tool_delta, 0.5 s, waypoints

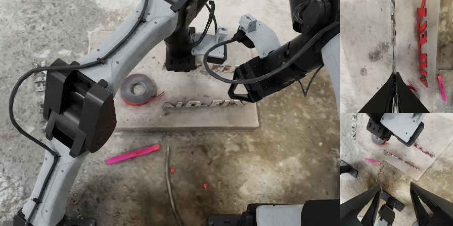R 176 505 263, -34 94 8, 81 25 52, 60. L 79 629 379, 27 96 1, -3 1 -100, 5. Camera 700, 6 93 38, 100 -6 0

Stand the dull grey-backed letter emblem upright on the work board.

R499502500500500501501 L490497543499497492495
